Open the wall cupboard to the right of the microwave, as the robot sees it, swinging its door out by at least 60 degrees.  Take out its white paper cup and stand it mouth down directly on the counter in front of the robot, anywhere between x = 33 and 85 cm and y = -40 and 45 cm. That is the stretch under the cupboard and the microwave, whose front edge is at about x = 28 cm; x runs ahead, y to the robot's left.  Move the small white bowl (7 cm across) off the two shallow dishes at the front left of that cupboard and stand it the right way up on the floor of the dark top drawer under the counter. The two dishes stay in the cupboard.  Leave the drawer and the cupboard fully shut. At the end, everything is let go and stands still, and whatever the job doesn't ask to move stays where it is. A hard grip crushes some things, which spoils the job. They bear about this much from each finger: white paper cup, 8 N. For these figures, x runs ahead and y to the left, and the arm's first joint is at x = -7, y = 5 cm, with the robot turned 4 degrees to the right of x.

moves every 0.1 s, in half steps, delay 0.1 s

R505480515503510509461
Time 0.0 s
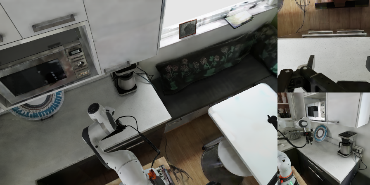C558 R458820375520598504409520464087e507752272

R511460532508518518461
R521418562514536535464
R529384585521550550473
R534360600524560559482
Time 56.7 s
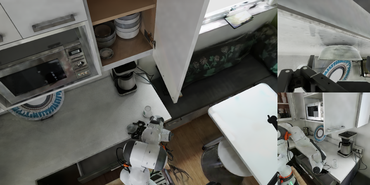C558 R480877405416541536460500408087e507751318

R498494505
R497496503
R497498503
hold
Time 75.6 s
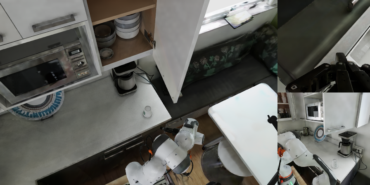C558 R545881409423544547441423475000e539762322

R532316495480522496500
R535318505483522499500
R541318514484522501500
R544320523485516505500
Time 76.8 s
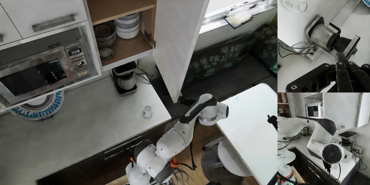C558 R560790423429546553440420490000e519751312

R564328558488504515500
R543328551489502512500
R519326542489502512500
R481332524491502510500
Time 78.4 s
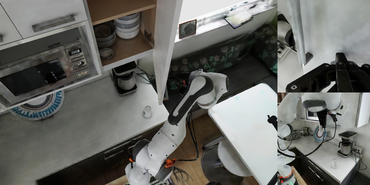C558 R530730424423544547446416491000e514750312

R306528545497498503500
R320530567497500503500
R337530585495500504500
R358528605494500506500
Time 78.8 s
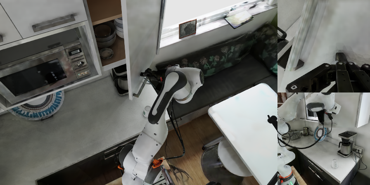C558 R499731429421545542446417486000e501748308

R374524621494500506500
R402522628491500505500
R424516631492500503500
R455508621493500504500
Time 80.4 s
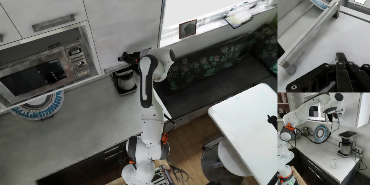C558 R469733457417544535448416484000e511754328

R524506496499506503540
R540502468499506503540
R556498435499506503540
R566500402500504500540
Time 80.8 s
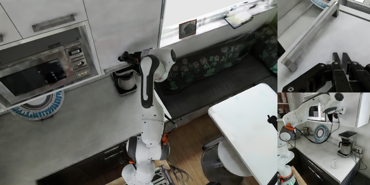C558 R471732456417543536450415485016e511754327

R562506397501504496540
R554510404501506496540
R532518432501506496540
R517522458501504497540
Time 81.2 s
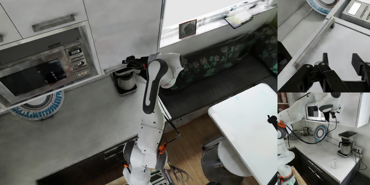C558 R479729444417543536449415486050e507751318

R509524476500502500532
R507522485501502502524
R511518488501500502516
R511514488503500501507
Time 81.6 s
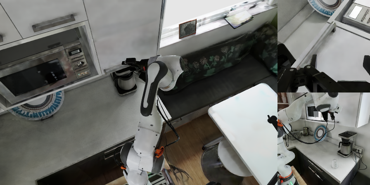C558 R480730441418545536448416486084e504750315

R509512489
R506510492
R501508496
R497504499
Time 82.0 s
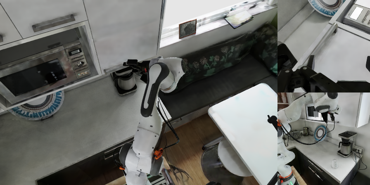C558 R481731440418544537448416486087e502749313

hold
hold
hold
hold
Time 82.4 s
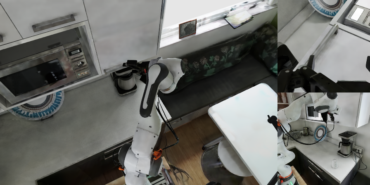C558 R481732440418544537448416486087e501749313

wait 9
R500496500
hold
hold
hold
hold
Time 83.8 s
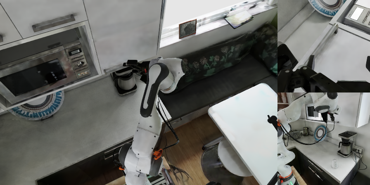C558 R481731440418544537448416486087e502749313

hold
hold
hold
hold
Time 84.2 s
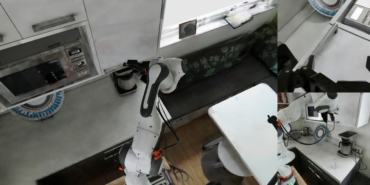C558 R481731440418544537448416486087e502749313

hold
hold
hold
hold
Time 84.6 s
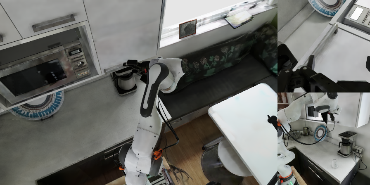C558 R481731440418544537448416485087e502749313

hold
hold
hold
hold
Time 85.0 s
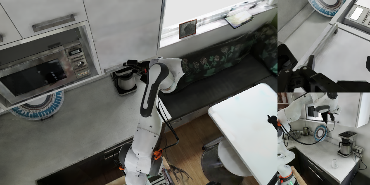C558 R481731440418544537448416485087e502749313

done
